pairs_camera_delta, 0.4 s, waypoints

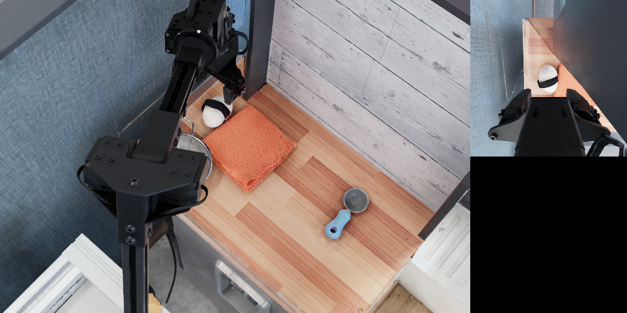R -28 -102 887, 1 42 91, 76 58 -28, 48. Camera 853, 0 -42 -91

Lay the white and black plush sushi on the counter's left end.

done
